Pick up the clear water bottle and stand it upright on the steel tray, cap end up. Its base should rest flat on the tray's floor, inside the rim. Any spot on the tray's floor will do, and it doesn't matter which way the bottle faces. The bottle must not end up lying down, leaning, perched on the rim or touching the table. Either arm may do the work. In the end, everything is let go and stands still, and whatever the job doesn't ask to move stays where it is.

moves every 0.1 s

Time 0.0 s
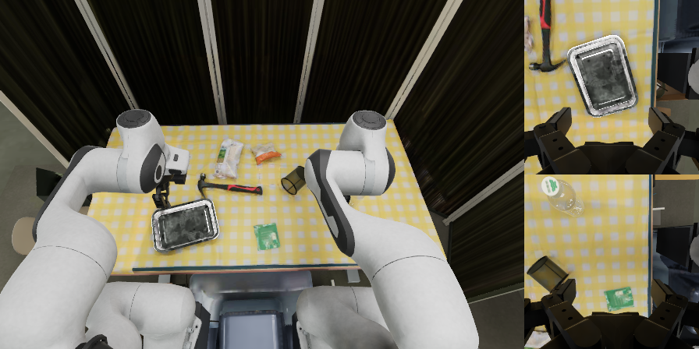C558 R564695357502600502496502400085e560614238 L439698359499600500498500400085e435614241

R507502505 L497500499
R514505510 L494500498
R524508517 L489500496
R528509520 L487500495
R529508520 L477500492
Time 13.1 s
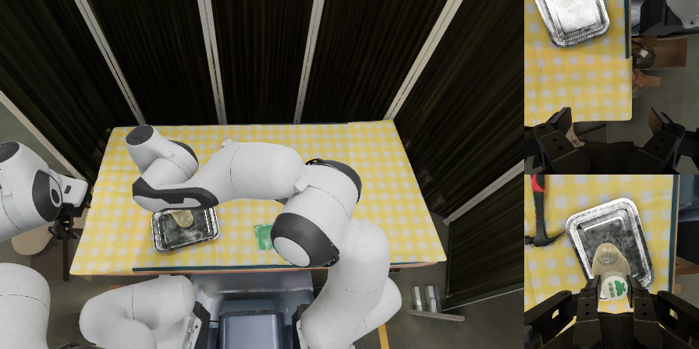C558 R434718364501600500496500400029e533617308 L379698336499600500498500400085e439618233

R500506500
R500507501
R500508501
R500507500
R500506500
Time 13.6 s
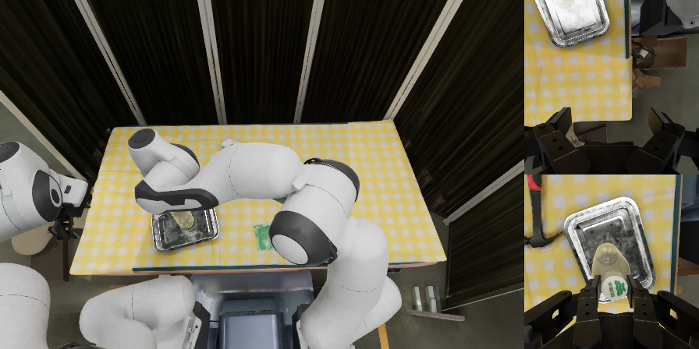C558 R434721364501600500496500400029e532618308 L379698336499600500498500400085e439618233

R500505500
R501507501
R501509501
R500500500
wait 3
R500500500500500500540
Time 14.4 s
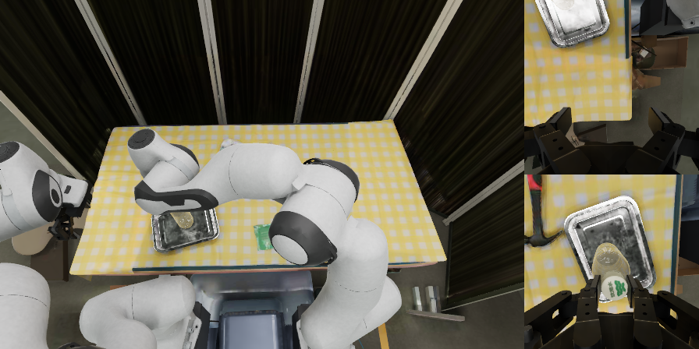C558 R434721364501600500496500400029e532618308 L379698336499600500498500400085e439618233

R500500500500500500540
R500500500500500500540
R501501499500500500540
R501493499500500500539
R501485500500500500530
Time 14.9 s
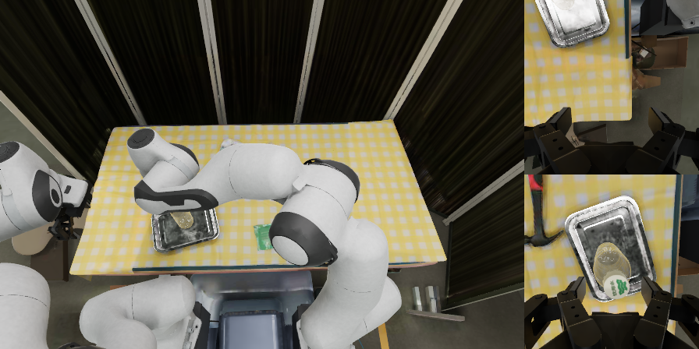C558 R434719364501600501496501400068e533618308 L379698336499600500498500400085e439618233

R501473500500500500522
R500468499499500500513
R500466499
R500466499
R500482500
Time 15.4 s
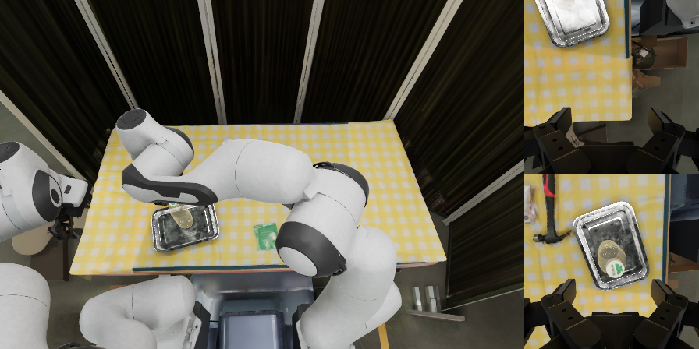C558 R434703364501600501495501400085e535615303 L379698336499600500498500400085e439618233

R500496499
R500505500
R499502501
hold
hold
hold
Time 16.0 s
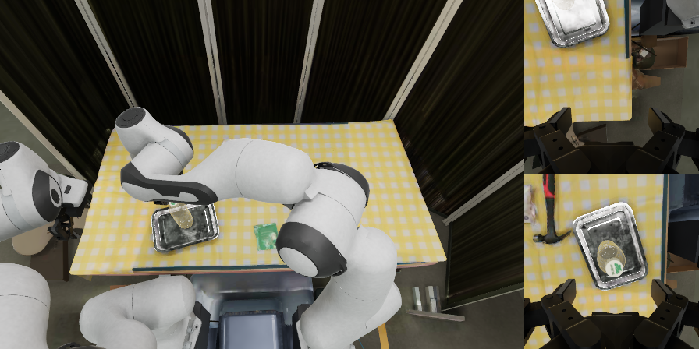C558 R434703364501600500495500400085e535615303 L379698336499600500498500400085e439618233

hold
hold
hold
hold
hold
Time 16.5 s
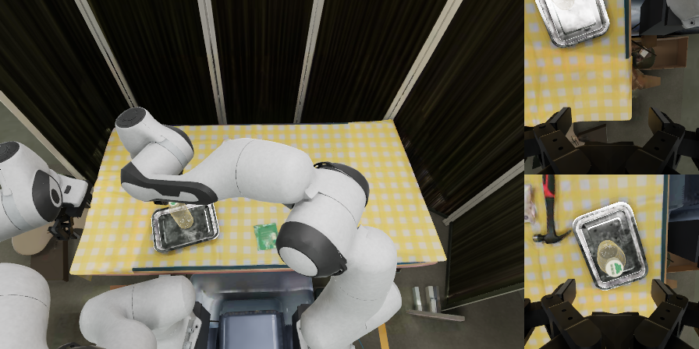C558 R434703364501600500496500400085e535615303 L379698336499600500498500400085e439618233

hold
hold
hold
hold
hold
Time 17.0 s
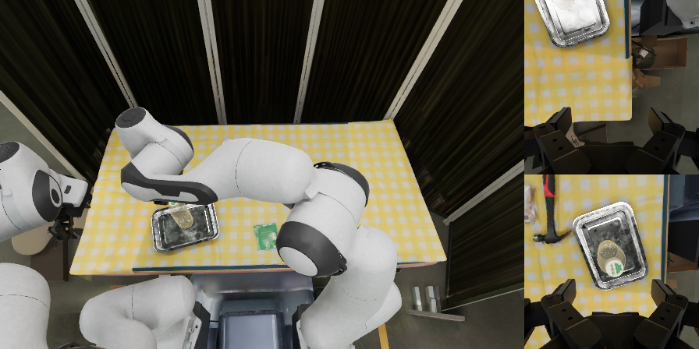C558 R434703364501600500496500400085e535615303 L379698336499600500498500400085e439618233

done
